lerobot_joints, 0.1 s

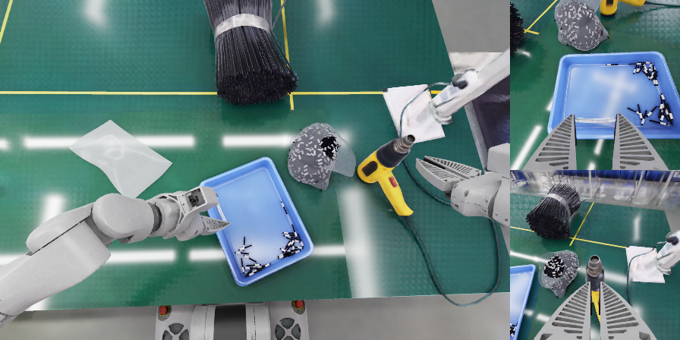R joints 79 -82 -160 -96 90 -35 8, 625 -442 254, 65 17 -74, 25 -97 -1, 13. L joints 3 44 77 -99 -49 55 -27, 565 19 91, 21 -46 -87, -92 -38 -2, 70. Camera 423 -32 834, 32 -6 -95, -4 -100 5
{"right_j1.pos": 78.9, "right_j2.pos": -82.0, "right_j3.pos": -160.5, "right_j4.pos": -95.7, "right_j5.pos": 90.5, "right_j6.pos": -35.2, "right_j7.pos": 7.5, "right_grip.pos": 11, "left_j1.pos": 3.4, "left_j2.pos": 44.3, "left_j3.pos": 77.3, "left_j4.pos": -98.6, "left_j5.pos": -49.1, "left_j6.pos": 55.1, "left_j7.pos": -26.6, "left_grip.pos": 58}

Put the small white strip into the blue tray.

{"right_j1.pos": 78.9, "right_j2.pos": -82.0, "right_j3.pos": -160.5, "right_j4.pos": -95.7, "right_j5.pos": 90.5, "right_j6.pos": -35.2, "right_j7.pos": 7.5, "right_grip.pos": 12, "left_j1.pos": 6.4, "left_j2.pos": 39.1, "left_j3.pos": 75.0, "left_j4.pos": -95.9, "left_j5.pos": -51.5, "left_j6.pos": 56.6, "left_j7.pos": -21.3, "left_grip.pos": 55}
